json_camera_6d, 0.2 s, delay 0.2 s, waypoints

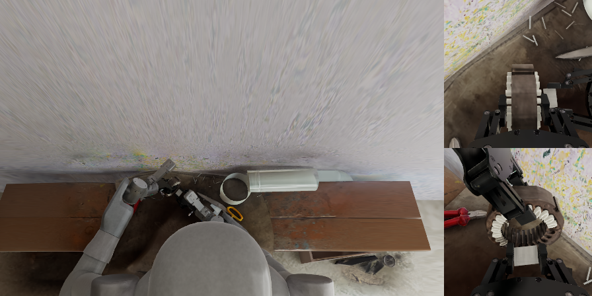R -197 213 1263, -72 -45 53, 66 -66 35, 29. L -238 167 1237, 33 2 94, 75 60 -28, 39. Camera 1339, 2 -44 -90
{"right": {"position": [-0.197, 0.213, 1.263], "rotation": [-0.194, -0.598, -0.778, 0.663, -0.665, 0.345], "gripper": 0.029}, "left": {"position": [-0.238, 0.167, 1.237], "rotation": [0.570, -0.801, -0.182, 0.751, 0.598, -0.281], "gripper": 0.039}}

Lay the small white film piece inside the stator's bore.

{"right": {"position": [-0.198, 0.210, 1.260], "rotation": [-0.188, -0.593, -0.783, 0.663, -0.665, 0.344], "gripper": 0.026}, "left": {"position": [-0.238, 0.167, 1.237], "rotation": [0.561, -0.808, -0.181, 0.757, 0.589, -0.282], "gripper": 0.000}}
